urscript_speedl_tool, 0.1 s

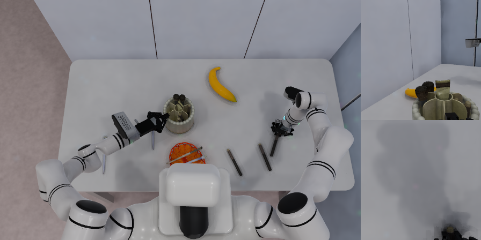R 406 1258 409, -2 100 -3, 93 0 -36, 11. L -52 1143 444, 79 25 56, 57 0 -82, 0. Camera 1269, 0 94 35, 100 0 0

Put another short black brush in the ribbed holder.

speedl(in_tool([0.009, 0.017, -0.008, -0.02, 0.04, 0.02]), a=5) # right
rq_move(255) # right
speedl(in_tool([0.000, 0.000, 0.000, 0.00, 0.00, 0.00]), a=5) # left
rq_move(255) # left
